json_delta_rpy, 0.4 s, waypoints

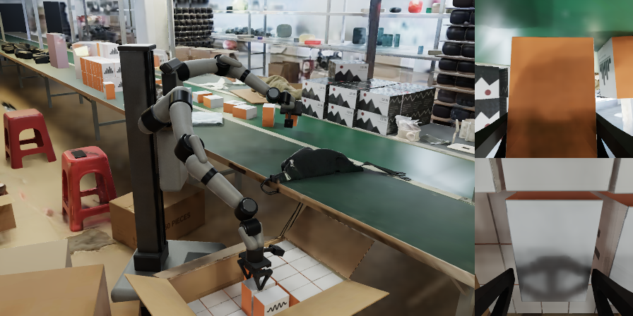R 384 -526 231, 0 -1 -100, 62 -78 0, 68. L 505 429 576, 7 84 -54, -99 12 5, 62. Camera 455 -1688 1092, -10 93 -34, 99 11 0

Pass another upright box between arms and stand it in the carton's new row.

{"right": {"position": {"x": -1.5, "y": 0.6, "z": 4.6}, "rotation": {"roll": 0.6, "pitch": 0.3, "yaw": 0.8}}, "left": {"position": {"x": -5.3, "y": -43.2, "z": 22.1}, "rotation": {"roll": 3.0, "pitch": -0.4, "yaw": -10.2}, "grip": 0.24}}
